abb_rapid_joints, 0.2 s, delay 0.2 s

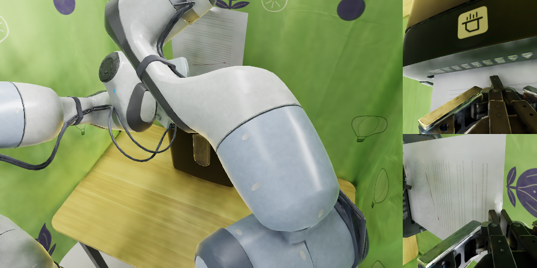R joints -3 7 51 -69 -41 109 137, 578 68 692, 76 2 -65, 65 1 76, 9. L joints -10 -14 -14 -135 -30 173 28, 592 70 422, 71 -34 -61, 42 91 0, 0. Camera -84 -211 1001, 64 27 -72, 39 -92 0
T_ROB_R: MoveAbsJ [-3.2,6.8,51.2,-69.2,-40.8,108.8,136.6], vmax, fine, tool0;
T_ROB_R: g_MoveTo 8.5;
T_ROB_L: MoveAbsJ [-10.0,-14.3,-14.1,-135.0,-29.8,173.1,27.7], vmax, fine, tool0;
T_ROB_L: g_MoveTo 0.0;

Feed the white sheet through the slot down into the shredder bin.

T_ROB_R: MoveAbsJ [-4.7,4.7,50.5,-73.4,-39.4,112.0,137.5], vmax, fine, tool0;
T_ROB_R: g_MoveTo 0.0;
T_ROB_L: g_MoveTo 0.2;
